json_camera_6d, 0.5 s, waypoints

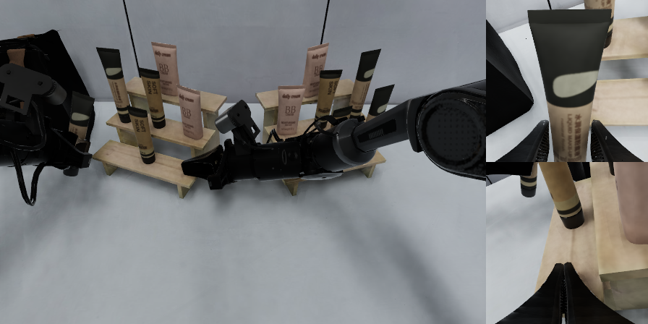R -89 8 558, -95 9 30, 25 -38 89, 0. L -273 -30 536, 14 -6 99, 94 34 -11, 30. Camera 439, 1 -74 -68
{"right": {"position": [-0.089, 0.008, 0.558], "rotation": [-0.201, -0.918, -0.342, 0.247, -0.385, 0.889], "gripper": 0.000}, "left": {"position": [-0.273, -0.030, 0.536], "rotation": [0.327, -0.940, -0.099, 0.935, 0.337, -0.111], "gripper": 0.030}}

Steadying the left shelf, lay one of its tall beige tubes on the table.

{"right": {"position": [-0.086, 0.018, 0.566], "rotation": [-0.229, -0.917, -0.327, 0.266, -0.382, 0.885], "gripper": 0.000}, "left": {"position": [-0.314, -0.003, 0.525], "rotation": [0.405, -0.826, 0.392, 0.913, 0.389, -0.124], "gripper": 0.000}}
